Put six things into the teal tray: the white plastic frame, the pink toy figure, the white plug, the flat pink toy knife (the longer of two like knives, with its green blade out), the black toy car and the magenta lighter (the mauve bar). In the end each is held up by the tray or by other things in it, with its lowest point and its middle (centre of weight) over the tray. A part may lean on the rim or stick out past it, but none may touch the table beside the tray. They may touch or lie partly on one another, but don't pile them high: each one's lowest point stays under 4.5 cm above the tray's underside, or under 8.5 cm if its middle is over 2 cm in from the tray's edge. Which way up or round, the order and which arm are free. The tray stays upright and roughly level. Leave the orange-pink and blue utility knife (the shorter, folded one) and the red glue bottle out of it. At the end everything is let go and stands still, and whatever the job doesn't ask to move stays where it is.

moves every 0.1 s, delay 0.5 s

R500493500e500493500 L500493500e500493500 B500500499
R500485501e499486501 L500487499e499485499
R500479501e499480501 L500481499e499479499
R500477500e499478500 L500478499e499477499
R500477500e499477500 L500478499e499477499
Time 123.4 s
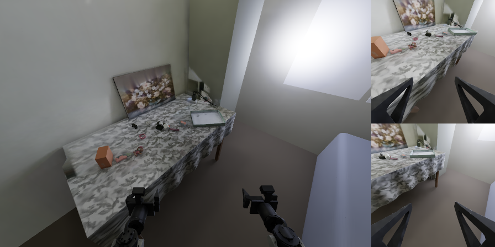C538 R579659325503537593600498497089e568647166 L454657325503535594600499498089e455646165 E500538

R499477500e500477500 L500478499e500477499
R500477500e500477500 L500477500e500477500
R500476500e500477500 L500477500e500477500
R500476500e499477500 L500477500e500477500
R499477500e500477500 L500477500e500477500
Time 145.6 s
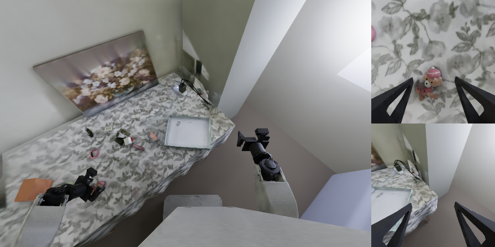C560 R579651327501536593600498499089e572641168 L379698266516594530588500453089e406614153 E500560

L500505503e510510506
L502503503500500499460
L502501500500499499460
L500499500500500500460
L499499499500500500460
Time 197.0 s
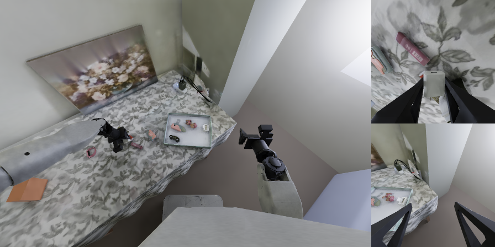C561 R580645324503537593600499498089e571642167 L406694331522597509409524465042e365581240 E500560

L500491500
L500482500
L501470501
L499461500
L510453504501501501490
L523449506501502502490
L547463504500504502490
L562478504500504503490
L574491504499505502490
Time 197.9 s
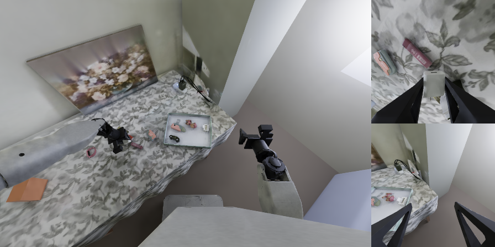C561 R580645324503537593600499498089e571642167 L408690329523597507410524464042e364579239 E500560

L579496502499506502490
L577498502499505502490
L575497503499505503490
L575496504499505503490e532533534
L576496504500505502490e536534534
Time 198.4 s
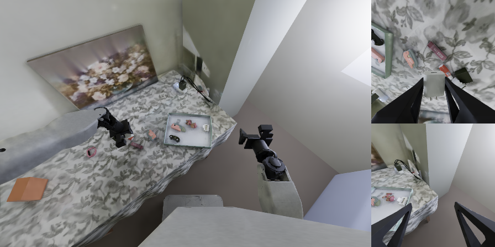C561 R580645324503537593600499498089e571642167 L418673330517598507408518465042e362575239 E500560

L576497502500504501490
L549500499499504501490
L546499500499504502490
L528498502
L539497504501502502490
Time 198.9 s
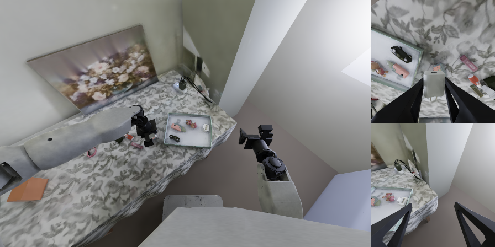C561 R580645324503537593600499498089e571642167 L455672331509600503405510471042e375588256 E500560

L532495505
L549496503500503502490
L557504502499504503490
L568510503500504504490e558525530
L563525501500504502490e554527522
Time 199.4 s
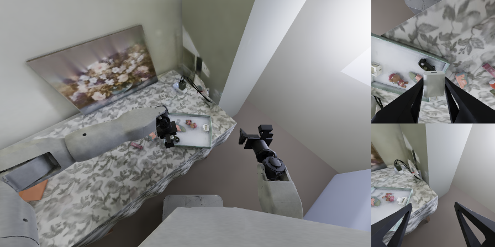C561 R580645324502537593600499498089e571642167 L478674328506600500403505475042e389599267 E500560

L548537500500503501490e546526512
L526539498
L508539496
L495528501
L496519503
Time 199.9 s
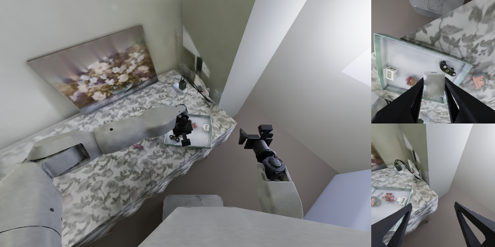C561 R580645324503537593600499498089e571642167 L499675331502600501402502478042e403605276 E500560

L501508502
L501501502
L502499502
L502499503
L502498503
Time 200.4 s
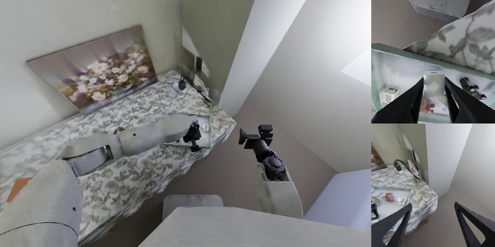C561 R580645324502537593600499498089e571642167 L507693329500600499402499479042e415614277 E500560

L502498503
L502499502
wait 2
L501500500500501500520
L500500500500500500520
L500500500500500500519
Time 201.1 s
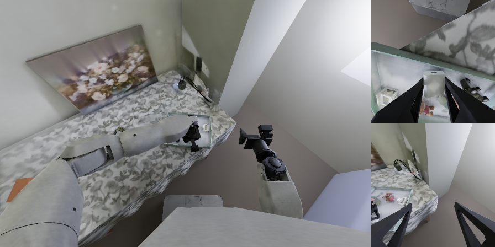C561 R580645324503537593600499498089e571642167 L507694329500600500402500480042e415614277 E500560

hold
hold
hold
hold
L499488500
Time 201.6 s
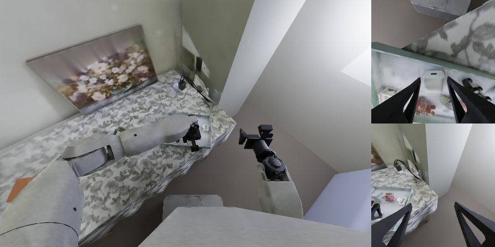C561 R580645324503537593600499498089e571642167 L508694329500600500402500480058e416614277 E500560

L500476500
L494462500500498500500
L487453503500495500500
L460464503499487500500
L440477500498482500500
L424493497497479500500
L419502493495478500500
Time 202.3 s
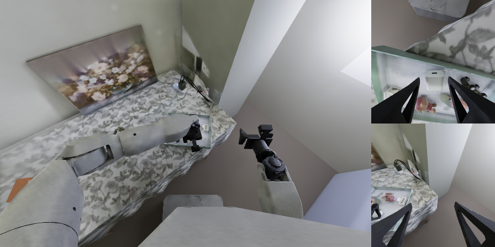C561 R580645324503537593600499498089e571642167 L509689328500600499402500481060e414613277 E500560

L422506489495478500500
L425505490496478499500
L426503491496479499495
L425501494497479499495
L425502494497479499495
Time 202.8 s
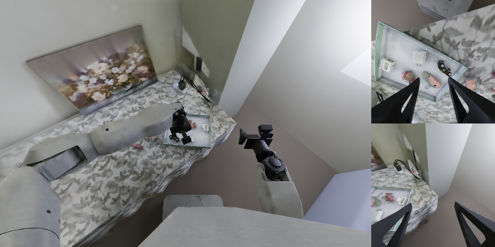C561 R580645324503537593600499498089e571642167 L489673331504600498409502458060e398604272 E500560

L427503492497479498500
L428507491497479498500
L427510491497479499500
L440521490497484500500
L455529491498489500500e494500481
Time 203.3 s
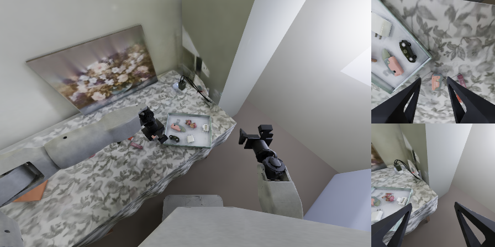C561 R580645324503537593600499498089e571642167 L456675327509599493429501429056e379595255 E500560

L478531494499495500500e502510490
L498533491
L508521492
L507507498
hold
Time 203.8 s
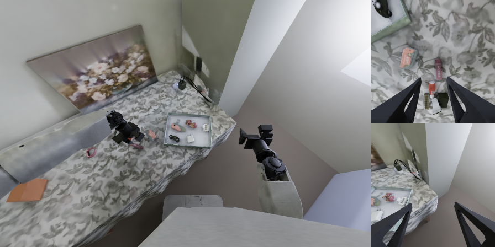C561 R580645324502537593600499498089e571642167 L424679325515599493456500410055e367586241 E500560

hold
hold
hold
hold
L498503501
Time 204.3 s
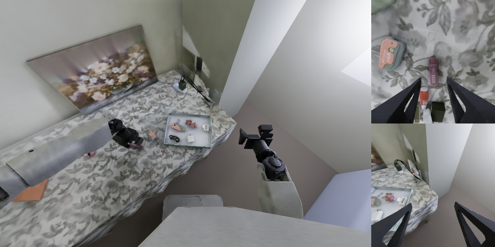C561 R580645324503537593600499498089e571642167 L423689322516598492458499409055e369590239 E500560

L498506501500499500500
L499506500
L500506500500498500500
L500507500
L500507499500498500500
L501508499
L503509499499498500500
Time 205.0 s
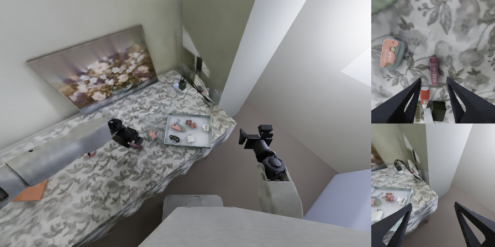C561 R580645324503537593600499498089e571642167 L422689323516598493458500409055e369590239 E500560

L503508499
L504508499
L504508499
L503507499
L503508499
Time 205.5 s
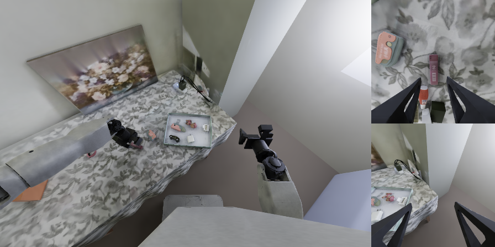C561 R580645324503537593600499498089e571642167 L420692323516599494460500408055e369591239 E500560

L504509499
L504508499
L505507498
L504507498
L503507498
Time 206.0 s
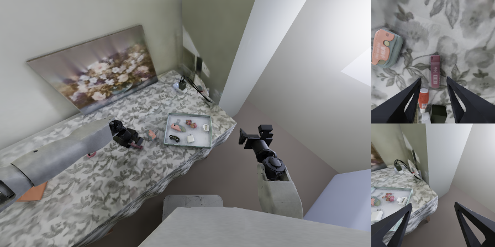C561 R580645324503537593600499498089e571642167 L421694324516599494461500408055e370592240 E500560

L503507498
L503508498
L502508499
L503508499
L503507498
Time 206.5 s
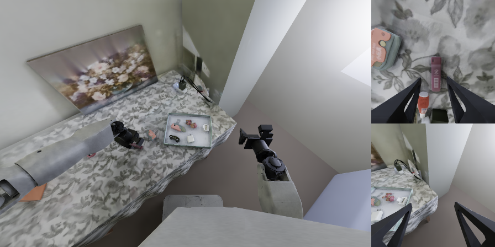C561 R580645324503537593600499498089e571642167 L421696324516599494462501408055e371594240 E500560

L500500500
hold
hold
hold
L501501500500500500460
